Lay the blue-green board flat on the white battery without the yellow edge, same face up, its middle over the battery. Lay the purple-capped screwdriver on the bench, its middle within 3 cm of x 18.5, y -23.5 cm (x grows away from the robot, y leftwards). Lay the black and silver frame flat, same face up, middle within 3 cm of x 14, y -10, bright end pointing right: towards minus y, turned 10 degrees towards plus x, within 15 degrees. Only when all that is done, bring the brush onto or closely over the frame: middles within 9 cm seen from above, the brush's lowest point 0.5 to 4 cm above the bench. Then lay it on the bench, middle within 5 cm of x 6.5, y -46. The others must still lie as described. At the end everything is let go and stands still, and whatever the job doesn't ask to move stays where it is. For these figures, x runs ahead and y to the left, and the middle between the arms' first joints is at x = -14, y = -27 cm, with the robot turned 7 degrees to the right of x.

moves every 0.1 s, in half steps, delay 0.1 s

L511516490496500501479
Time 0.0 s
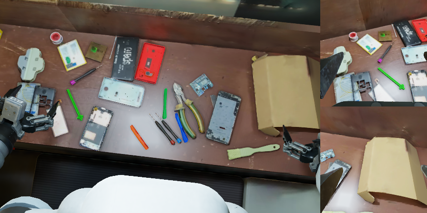C579 R583766294489559580599499513102e567715147 L420764313533558575592499461101e403719166

L519532483490498504479
L530544473487498504484e483476493
L538546472487498504495e475472496
L541550467485500505500
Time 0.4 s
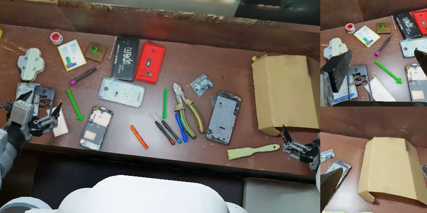C579 R583766294489559580599499513102e567715147 L424772309529564571593499463081e402717165

L542550469485500505500
L540548471485500505500
L540546471485498505500e477496510
L540546473487498504500e474496512
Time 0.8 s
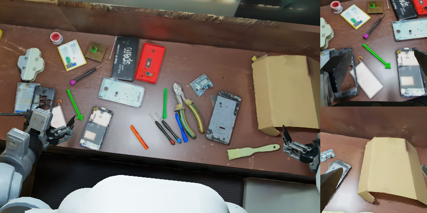C579 R583766294489559580599499513102e567715147 L430782303524573564594499466081e400716166

L544548469486500502500
L540550469484500503500
L536550472485498505500
L536546474487500504500
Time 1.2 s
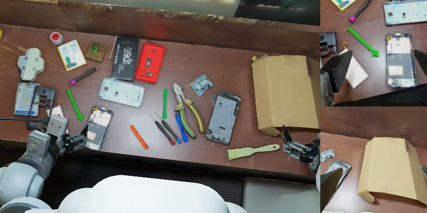C579 R583766294489559580599499513102e567715147 L437792298520580557595499468081e393716171

L534540472488502504500
L525532480490502504500e442496554
L516520487494502501500e452492544
L511516492496502501500
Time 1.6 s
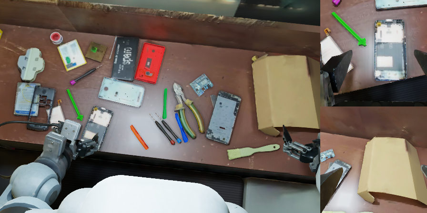C579 R583766294489559580599499513102e567715147 L442798294519583552595498468081e382715179

L511518490494500503500
L511516492e479506530
L511512494496500501500e475500532
L509512492
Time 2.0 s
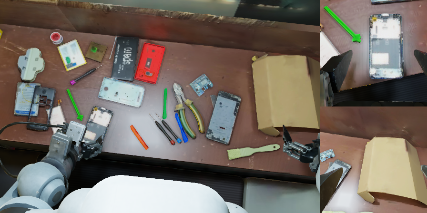C579 R583766294489559580599499513102e567715147 L444801292518585549595498468081e377715185

L507510495
L505510495498500502500e477498530
L506510497496500503500e470498541
L508508497
